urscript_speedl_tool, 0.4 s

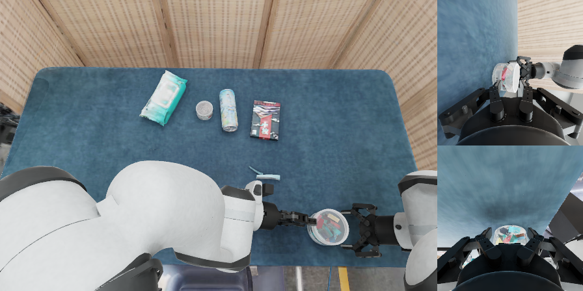R 379 824 64, -58 81 7, -14 -1 -99, 85. L 252 777 81, 94 32 -10, 32 -95 -5, 46. Camera 848, 1 93 38, 100 -1 0

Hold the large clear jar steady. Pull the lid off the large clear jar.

speedl(in_tool([-0.022, 0.000, 0.012, 0.00, 0.00, 0.00]), a=5) # right
rq_move(0) # right
speedl(in_tool([0.000, 0.007, 0.017, 0.00, 0.01, 0.00]), a=5) # left
rq_move(117) # left
